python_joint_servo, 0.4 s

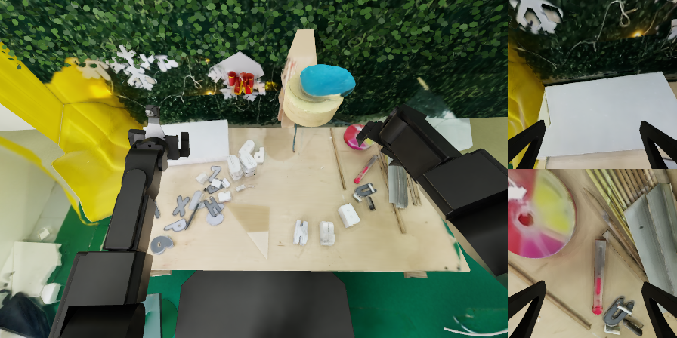R joints -32 25 31 -58 -50 -51 66, 591 -352 64, 9 -6 -99, -67 -74 -1, 99. L joints 6 -9 -1 86 1 1 -35, 611 274 143, 84 9 -54, 2 -99 -14, 99. Torso joints 118. Base. Camera 216 20 656, 48 1 -88, -1 -100 -1
right.servo_j([-0.550, 0.430, 0.536, -1.015, -0.875, -0.892, 1.156])
right.gripper.move(0.099)
left.servo_j([0.111, -0.162, -0.012, 1.494, 0.020, 0.013, -0.607])
left.gripper.move(0.099)
torso.move(0.118)
base.move(0.000, 0.000, 0.000)

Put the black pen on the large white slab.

right.servo_j([-0.550, 0.433, 0.539, -1.009, -0.875, -0.891, 1.160])
